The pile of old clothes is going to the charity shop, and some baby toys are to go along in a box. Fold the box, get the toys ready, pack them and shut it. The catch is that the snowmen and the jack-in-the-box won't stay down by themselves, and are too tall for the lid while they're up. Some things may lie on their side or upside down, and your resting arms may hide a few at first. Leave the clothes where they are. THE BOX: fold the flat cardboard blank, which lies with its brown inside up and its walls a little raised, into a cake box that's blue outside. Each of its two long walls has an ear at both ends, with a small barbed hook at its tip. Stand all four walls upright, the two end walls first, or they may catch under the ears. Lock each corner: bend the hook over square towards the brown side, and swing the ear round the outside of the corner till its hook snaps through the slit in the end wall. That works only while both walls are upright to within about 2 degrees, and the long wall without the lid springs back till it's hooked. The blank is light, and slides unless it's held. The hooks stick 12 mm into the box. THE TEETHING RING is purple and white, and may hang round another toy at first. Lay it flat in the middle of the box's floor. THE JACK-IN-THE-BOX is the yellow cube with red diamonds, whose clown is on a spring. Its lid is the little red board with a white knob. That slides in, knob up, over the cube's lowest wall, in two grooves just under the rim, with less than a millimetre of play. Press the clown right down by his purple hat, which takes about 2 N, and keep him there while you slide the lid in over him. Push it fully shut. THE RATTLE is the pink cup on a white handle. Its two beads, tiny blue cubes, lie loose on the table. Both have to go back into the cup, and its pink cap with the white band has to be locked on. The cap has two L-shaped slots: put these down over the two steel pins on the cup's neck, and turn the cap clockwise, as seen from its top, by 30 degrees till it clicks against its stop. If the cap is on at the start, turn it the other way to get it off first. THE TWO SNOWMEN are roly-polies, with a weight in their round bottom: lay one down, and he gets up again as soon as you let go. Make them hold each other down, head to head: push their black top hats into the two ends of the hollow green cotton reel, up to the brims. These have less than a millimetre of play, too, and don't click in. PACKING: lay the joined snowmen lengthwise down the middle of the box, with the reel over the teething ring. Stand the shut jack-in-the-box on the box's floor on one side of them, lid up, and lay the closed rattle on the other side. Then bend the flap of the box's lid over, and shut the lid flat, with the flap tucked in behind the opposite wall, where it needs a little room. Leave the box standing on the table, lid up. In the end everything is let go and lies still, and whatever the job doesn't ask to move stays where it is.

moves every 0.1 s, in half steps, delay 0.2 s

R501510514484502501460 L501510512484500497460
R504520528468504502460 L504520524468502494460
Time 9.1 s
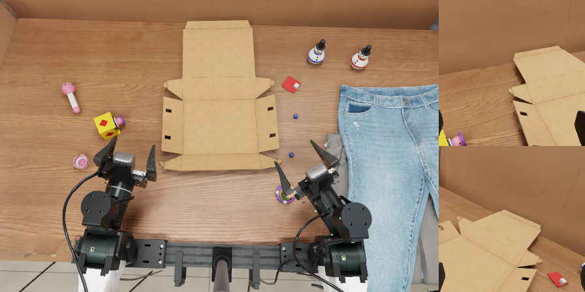C571 R540675304452496588585475545091 L448679314519507598597510480091

R504518538458506503461 L504520532457502493460
R507494540462508504478 L506496534461502488478
R507488542464510504490 L508486536465504486490
R507494544462510504500 L510492537463504486500
R507496546462510504500 L510498537461504487500
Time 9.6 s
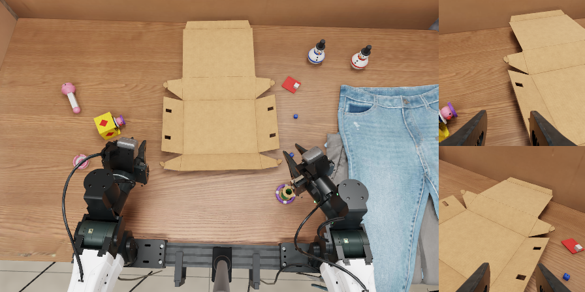C571 R540683309454522586586489549031 L448687318519534592598502479031

R507496546462510504500 L511496539461504487500
R505494548462510504500 L511494541463502486500
R505494550464510502500 L511494543463502486500
R505494552464510502500 L511494545463502484500
R505496552464510502500 L509496548463502484500
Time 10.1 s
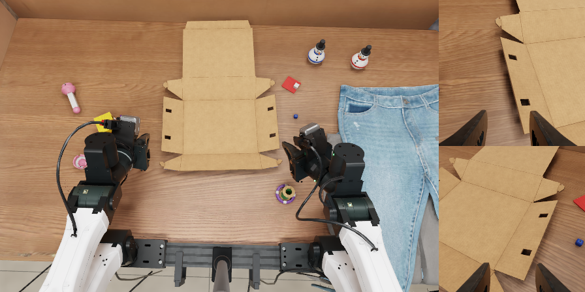C571 R541690317457551574589509545031 L449693324523563575597489480031

R506494554464510502500 L509496548465502484500
R506496554464510502500 L511496549465504484500
R506496556464510502500 L511500549463504486500
R506498556464510502500 L511500551463502486500
R506500558464510502500 L509502552463502486500
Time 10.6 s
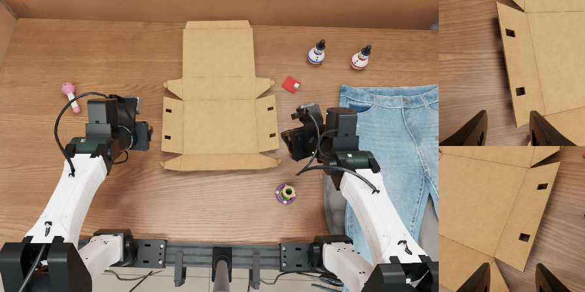C571 R542695324460574554591524535031 L450698330528583548596476486031

R506502558464510502500 L509504552463502484500
R508504558464510502500 L509506553463500484500
R508504560464510502500 L509508553465502484500
R508504558468510502500 L509508552467502486500
R507504554472510502500 L507508548473500488500
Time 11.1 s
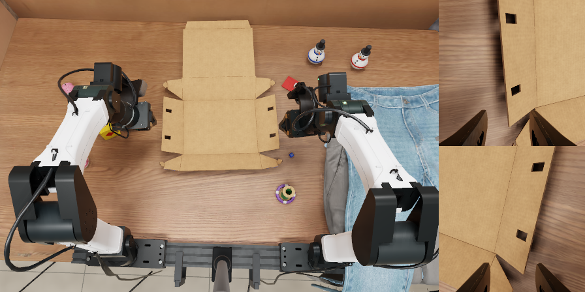C571 R542700332461588527592534521031 L451702336533593517594467496031

R507502546478508503500 L507506544479502489500
R506496538490508503500 L504502534489502491500
R506494532492506503500 L504500526497500492500
R506494528490506503500 L503496518502500494500
R506498532488506503500 L503496516504500494500
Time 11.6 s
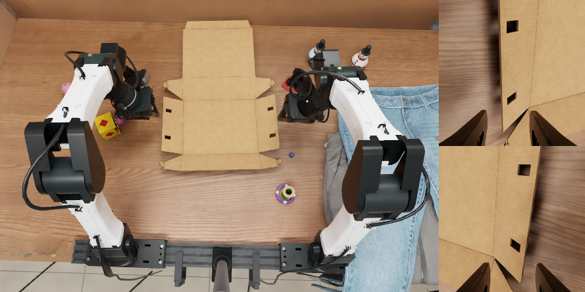C571 R543703338461592508592538509031 L452705341537593498593463503031

R504502532488506503500 L501496516502500494500
R504500532488506503500 L501496514502500494500
R504498528492504503500 L501498512
R504496524496504504500 L500500506
R503494518
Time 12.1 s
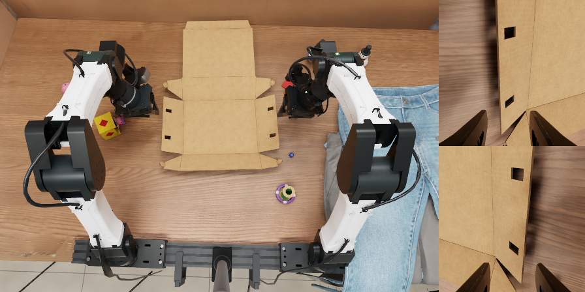C571 R543704342462592499592538503031 L452704343539592499592461503031

R503492516
R501492514
R501492514
R499494512
R498496506
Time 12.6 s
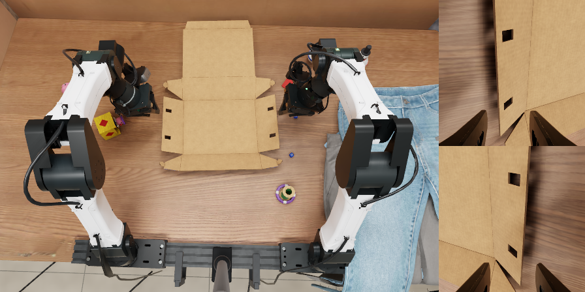C571 R544704343461592499592539502031 L453704343540592499592460502031

hold
hold
hold
hold
R494528500 L508530499
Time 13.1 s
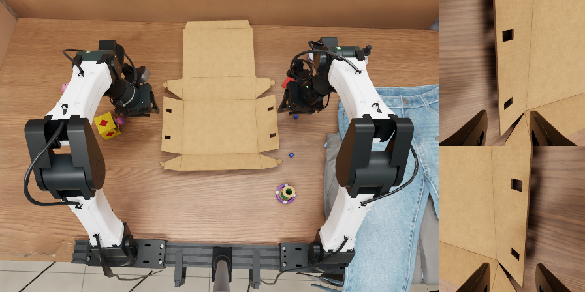C571 R543704344460592499592540501031 L453704343540592499592460502031

R488558501 L514560499
R488560493 L515562491
R482570477490500499500 L520572475488498501500
R477570479494500498500 L527572478492498501500
R471570480494500498500 L533572478492498501500
R466570474490498499500 L534570474488498501500
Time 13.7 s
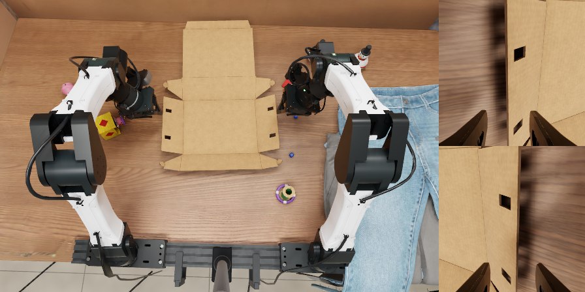C571 R543712347460591504592540501031 L453714346540592504592460501031

R476550475492498499500 L524548474488498501500
R484532477492498499500 L517528477490498501500
R491518479494498498500 L511516479494498500500
R491514481 L511514481
R491514481 L511514479
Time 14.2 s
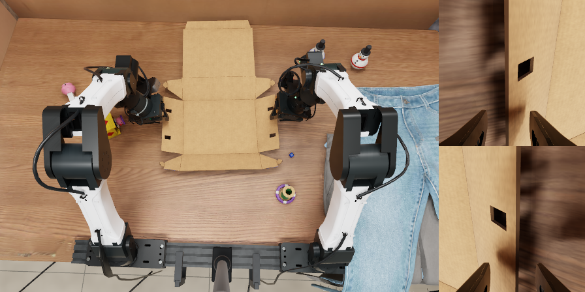C571 R540719346460591502591540500031 L456721345540592502592460503031

R491514481 L509512481
R481504485497498492500 L519500485496500506500
R475492492499498488500 L526488492499500510500
R472482498501500482500 L530480496499500516500
R476474502503502478500 L526472502501498522500
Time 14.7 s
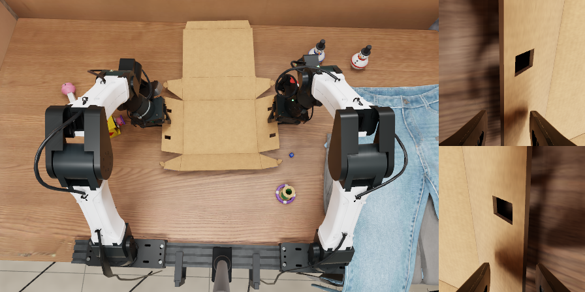C571 R537721343460592499592540500031 L459723343539592499592461504031

R473464510504502476500 L527462510506498524500
R463454514508500475500 L537454520510498523500
R451450519511500479500 L547450521509500521500
R445454518511500481500 L556448522511500519500
R437456518511500483500 L562454522511500515500
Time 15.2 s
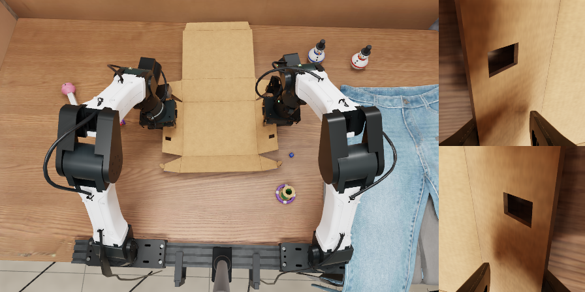C571 R535720341478597495598522499031 L462723340522597494598479504031

R435462516509500483500 L562462522511498515500
R439472516509502483500 L557472518509498515500
R449484515507502484500 L551482517507496516500
R465490514505502490500 L535490514505496512500
R469492514506502496500 L531494514504496504500
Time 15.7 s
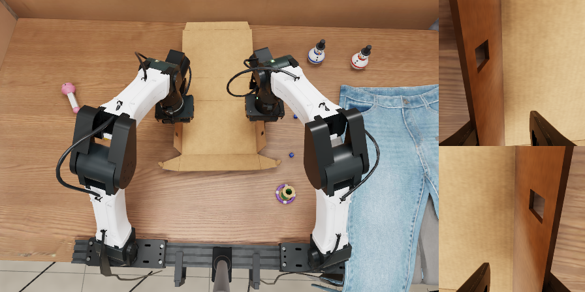C571 R524715342494600497600506501031 L471717342506600497600495502031

R469492512 L535492516
R469492512 L535492514
R469492510 L533492512504500496500
R473492510504498506500 L529492510504502494500
R473492510504498506500 L529492510504502494500
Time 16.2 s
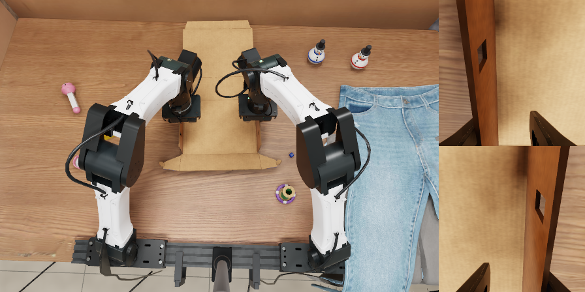C571 R523716342499600498600501500031 L473717342501600497600499504031

R473492510502498506500 L527492510504502494500
R479490509502498506500 L523490511504502494500
R486490507502498506500 L514490507503502492500
R490488503503498508500 L510488505501502492500
R496486502503498508500 L504488504501502492500
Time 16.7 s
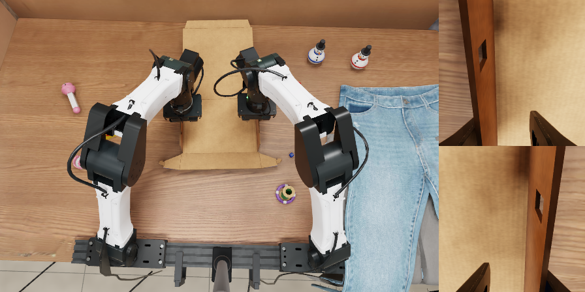C571 R522716343500600499600500499031 L473717343500600498600500504031

R500486502503498508500 L500486504501502492500
R504484502503498508500 L496484504501502492500
R504484502503498508500 L496484504501502492500
R504484502503498508500 L498484504501502492500
R504484502502498506500 L498484504502502494500
R504484502502498506500 L496484504504502494500
R504484502502498506500 L496484504504502494500
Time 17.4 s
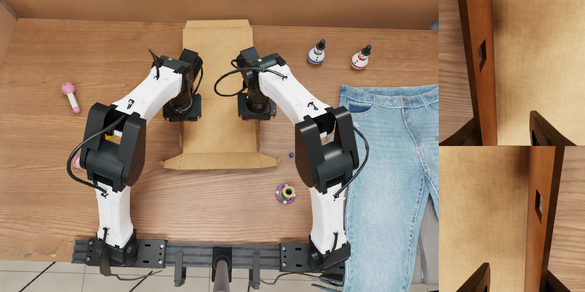C571 R522716343499600499600501499031 L473717343501600497600499504031

R504486502502498506500 L496484504502500494500
R504486502 L498486502
R502486500 L498486504
R502490498 L498486502
R502494498 L498486502
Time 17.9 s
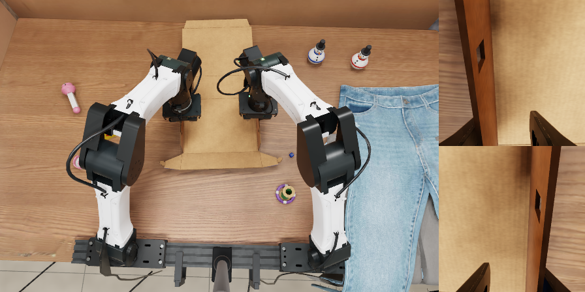C571 R523714344496600499600504500031 L474717343503600497600497503031

L498490502
L498496500
hold
R502502498
hold
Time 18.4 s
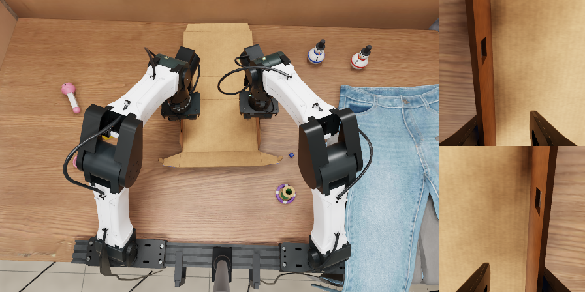C571 R523713344495600500600505500031 L473715343504600498600496503031

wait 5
R506500498 L494500500
R512500499 L488498499
R518498501 L482498499
R524498500 L478498497
R522470503 L476472498
R524442504 L476448496
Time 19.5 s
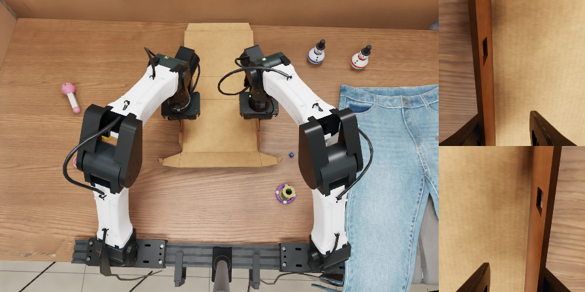C571 R523714342495600499600505501031 L473715343505600498600495503031

R519412513506500498500 L480420501
R510388531514500499500 L489400519510502501500
R508414534516500501500 L491426523512502501500
R508452532514500499500 L491460519510502501500
R511472513512490493506 L464496526504498496526
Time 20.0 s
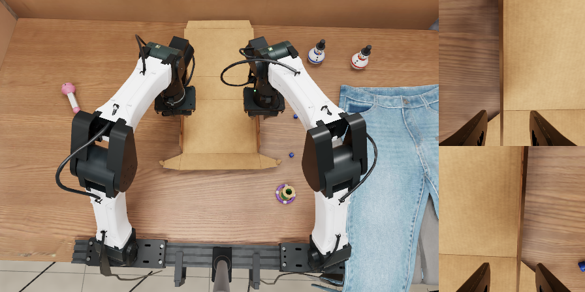C571 R524700341495600497600505501031 L472701342506600498600494503031

R508472499513482489506 L438512538503498488526
R506466494517474487500 L421516547503496482512
R507464484519468483500 L423524553505498478500
R503472480519464479500 L435530552502502474500
R507482486517468479500 L453536545500504474500
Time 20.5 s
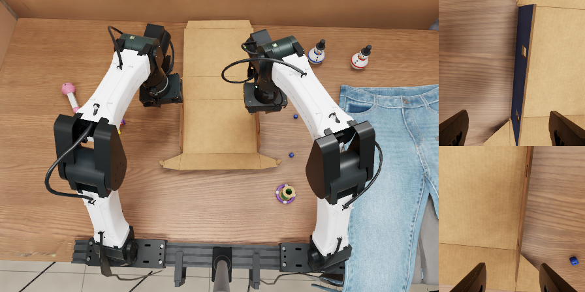C571 R524694339496600502599504511036 L461699349516599503598484508056

R509488483517464477500 L459544555500504470500
R509490481519460477500 L464548564502504464500
R509492487517468479500 L475540554502504472500
R507494488519466477500 L482540555502502468500
R509498485520464475500 L486540563504500464500
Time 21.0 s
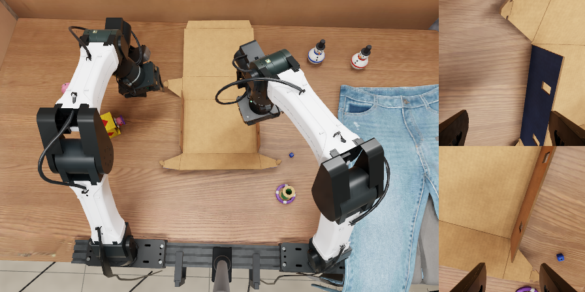C571 R522691333501600509595497531036 L452702359533594507594466509056

R506502476522458472500 L489544575505498456500
R504502474522454472500 L485552575503496454500
R506504474522454472500 L491552577505498452500
R506508476524454470500 L499548576507498449500
R506512476524454470500 L511546571505498450500
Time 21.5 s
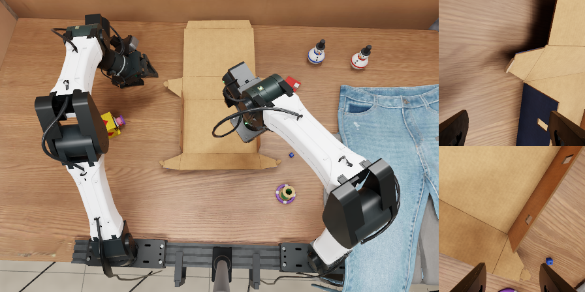C571 R519692325505598521583484553036 L448706373555582513582444510056

R506512476524454470500 L517546569503496448500
R506512476524454468500 L532546568503496448500
R506514476524456468500 L544548565500494446500
R507514482522460471500 L558546558499494450500
R509516485522464472500 L569542550495494452500
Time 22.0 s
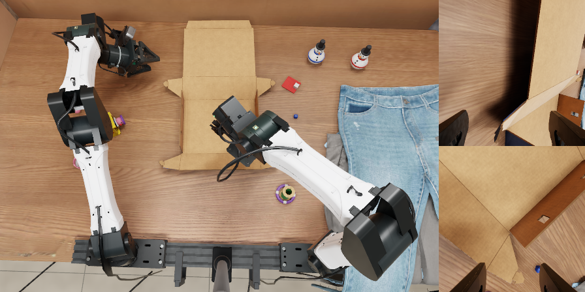C571 R516695317506593536560468573036 L450710389576561521561421505056

R509512491521470477500 L570540536489496459500
R507520486520466475500 L557538510482498469500
R503526482522462474500 L535548490475500480500
R502536476522460472500 L513558483475500490500
R505538480522464472500 L505558488482500493500
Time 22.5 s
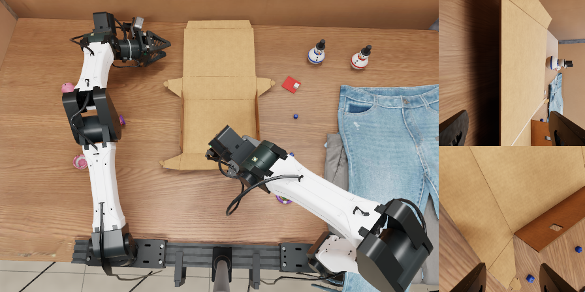C571 R514700309502588548534454582036 L461710401588539528541409500056

R507530488520472475500 L503558492486500497500
R510524495519478477500 L502554494488500497500
R510518499517484481500 L500544496490500499500
R510516501515488483500 L500522498
R508512503513490485500
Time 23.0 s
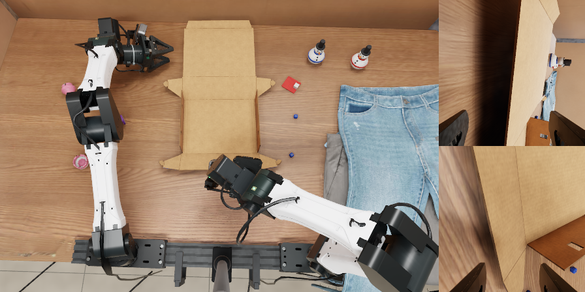C571 R513708303498584555511446583036 L461717399589539524538408508056

R508510505513492487500 L500488504
R508510505513492487500 L500490502
R508510503513492487500 L500492502
R506508504513494489500 L500494500
R509504507511498489500 L498494500
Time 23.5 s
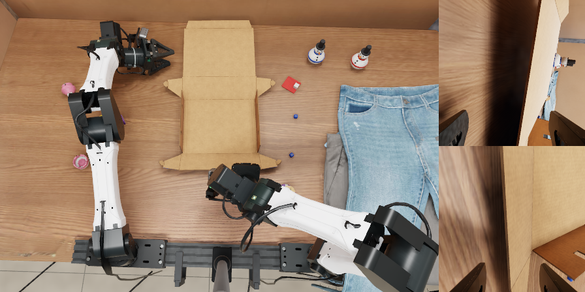C571 R512712302497582557503443582036 L461718399589539524538408509056

R509498511511500491500
R509496513509502491500
R509496511509502491500
R509496511510502493500
R509496511510502493500
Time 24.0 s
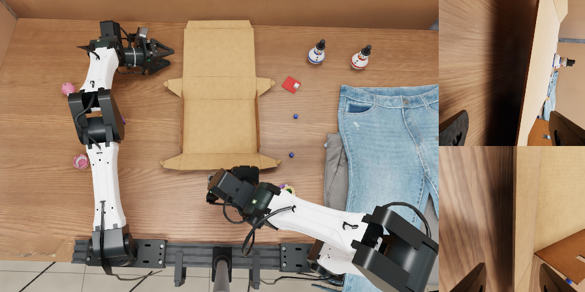C571 R512712301496581558500442581036 L461717399589539524538408508056

R509498509508502493500
R507500508506502494500
R504502504
R502504502
R500506500
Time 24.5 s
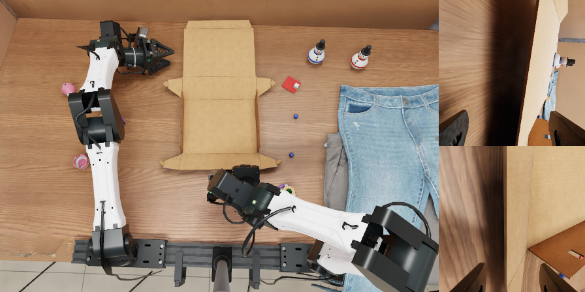C571 R513711302499579562499438579036 L461718399589539524538408508056

R500506498
hold
hold
hold
R497522516
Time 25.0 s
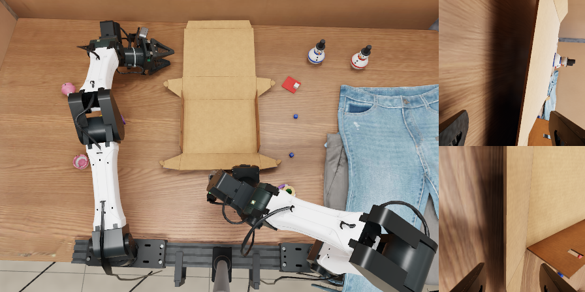C571 R513712302500579562498438579036 L461718399589539524538408508056

R494542532
R502556536
R510556531494500496500
R509536517492498497500
R506520506492498499500
R502508500494498500500
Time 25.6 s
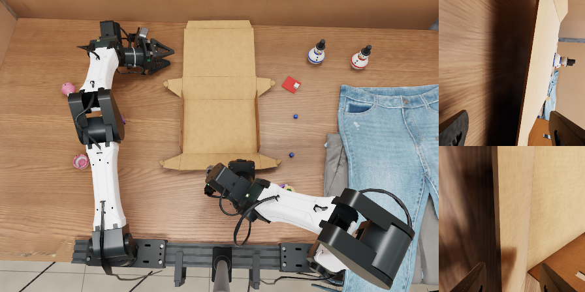C571 R512720309500578563499437577036 L461718399589539524538408508056

R500506500
R500504500
R500504500
R500502502496500502475
R500502500498500502475
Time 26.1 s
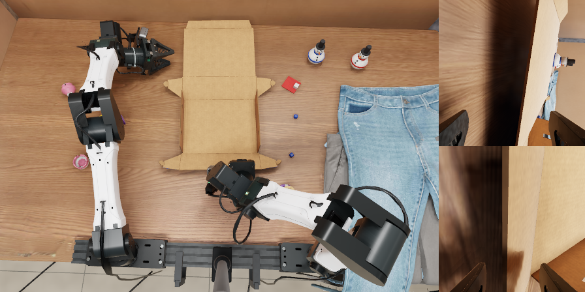C571 R512721309500578562498438578036 L461718399589539524538408508056

R500500500498500502488
hold
hold
hold
R500492506502500500495
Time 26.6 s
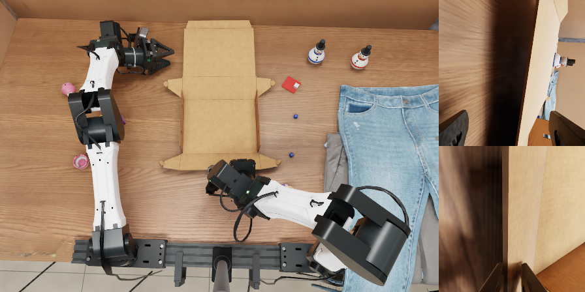C571 R512721309499579561499439579012 L461718399589539524538408508056

R499484512502500500495
R499480516500498500490
R497478520500498500492
R499486516486498499500
R497494508474496500500
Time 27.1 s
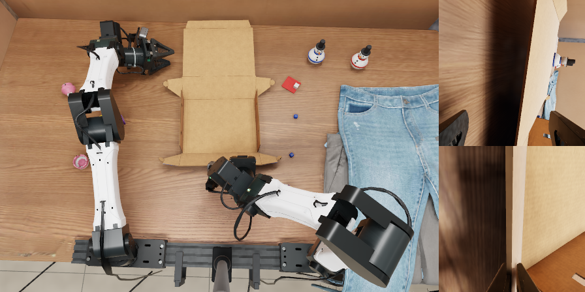C571 R512717313499577564500436577003 L461718399589539524538408508056

R495494510470496500500
R493496510472496500500
R491496511472496500499
R491496511472496500499
R491498511472496502499
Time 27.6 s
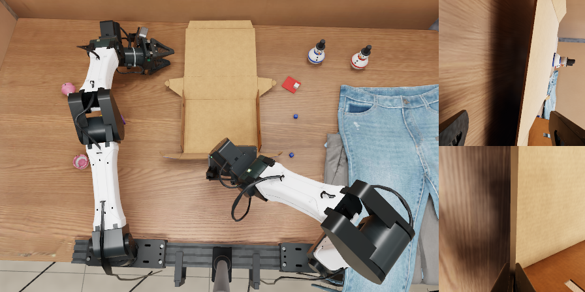C571 R513716314500586550500450586003 L461717399589539524538408508056

R491498511472496502499
R491498513472496500499
R491498513474496500499
R493500512474496502499
R493500512474496502499
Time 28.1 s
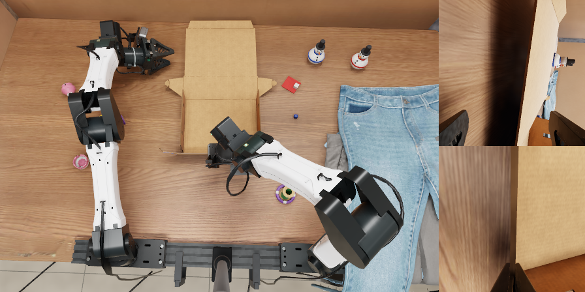C571 R512715317500595531501469595003 L461717399589539524538408508056

R493500512472496500499
R493500512472496500499
R493502512474496502499
R493504512474496502499
R493504512474496502499
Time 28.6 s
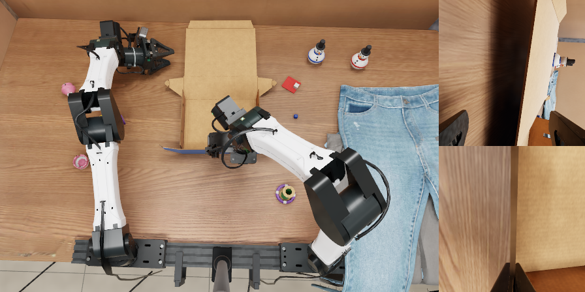C571 R512714319500599512501488599003 L461717399589539524538408508056

R493502512474496500499
R493508509482496501499
R492514507490496501499
R494518500494496500499
R496520498494496500499
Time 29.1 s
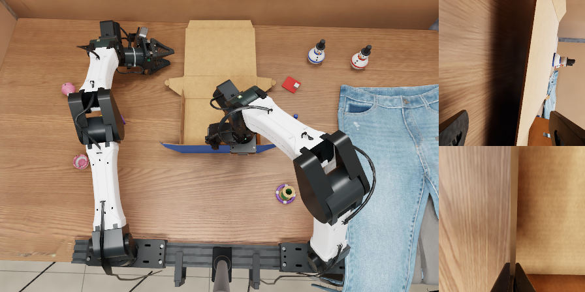C571 R512714322499600499501501600003 L461717399589539524538408508056

R496520496494496498499
R498520494494496498499
R498520494494496498499
R498520494494496498499
R498520494494496498499
R498520494494496498499
R498520494494496498499
R498520494494496498499
R498520494494496498499
R498520494494496498499
R498520494494496498499
R498520494494496498499
R498520494494496498499
R498520494494496498499 L511506509497488510500
R498520494494496498499 L521512519493478520500
R498520494494496498499 L531510518487474523500
R498520494494496498499 L543510517485474523500
R498520494494496498499 L549514511487480517500
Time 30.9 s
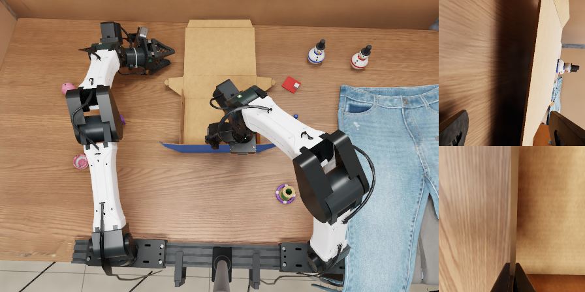C571 R512714322499600499500501600003 L462718400586542529542409508056

R498520494494496498499 L547518507487484511500
R498520494494496498499 L542520505489488509500
R498520494494496498499 L545516507492490507500
R498520494494496498499 L547508509496492506500
R498520494494496498499 L551504507498494506500
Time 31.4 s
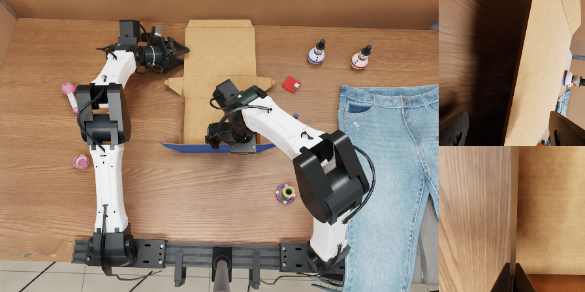C571 R512714322499600499500501600003 L473719401581549533547413515056

R498520494494496498499 L532502506498494504500
R498520494494496498499 L514502507498494504500
R498520494494496498499 L499502510498492504500
R498520494494496498499 L495502510500492506500
R498520494494496498499 L493502510502494506500
